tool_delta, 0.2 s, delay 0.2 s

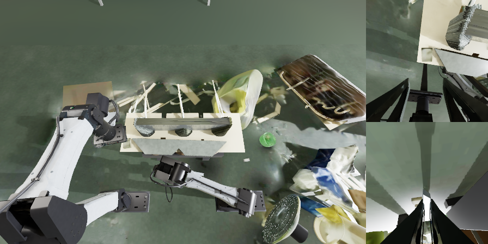R -11 1075 92, 40 91 13, 6 -17 98, 13. L -276 598 180, -1 100 1, 98 1 19, 64. Camera 1138, 0 91 41, 100 0 0

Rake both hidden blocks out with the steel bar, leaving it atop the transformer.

R433508381495508499487 L500500500500500500500
